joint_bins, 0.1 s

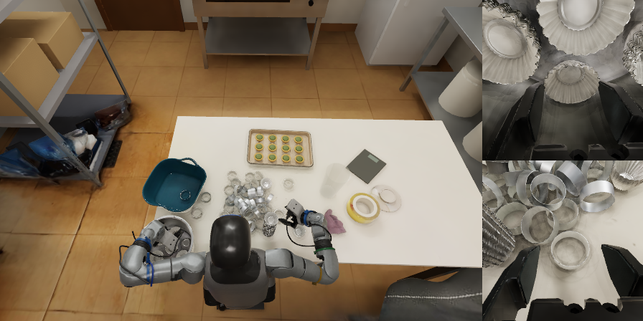R joints 5 -59 -12 -13 33 24 60, 242 -205 48, 45 67 -59, 83 -56 -1, 62. L joints 106 92 86 -24 14 -13 -57, 151 321 34, 8 17 -98, -86 51 1, 52. Camera -193 -20 1123, 56 -1 -83, -3 -100 -1

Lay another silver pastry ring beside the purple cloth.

129 128 128 128 128 128 128 193 126 125 133 128 124 124 123 146
